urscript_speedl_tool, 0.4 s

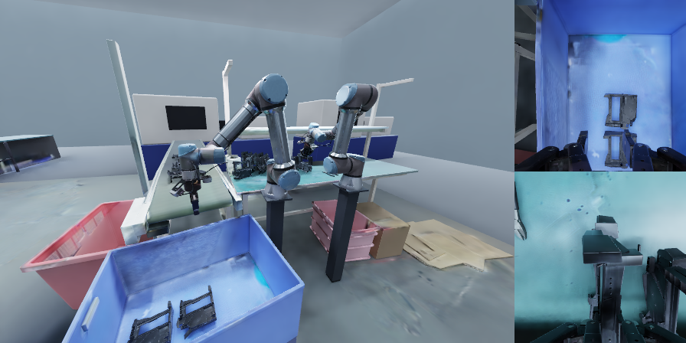R 440 339 1484, -8 94 33, -97 1 -26, 18. L -302 425 704, 0 100 0, 43 0 -90, 44. Camera 473, 0 30 95, 100 0 0

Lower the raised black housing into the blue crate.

speedl(in_tool([0.000, 0.000, 0.000, 0.00, 0.00, 0.00]), a=5) # right
rq_move(255) # right
speedl(in_tool([-0.001, 0.002, 0.002, 0.00, 0.00, 0.00]), a=5) # left
rq_move(127) # left
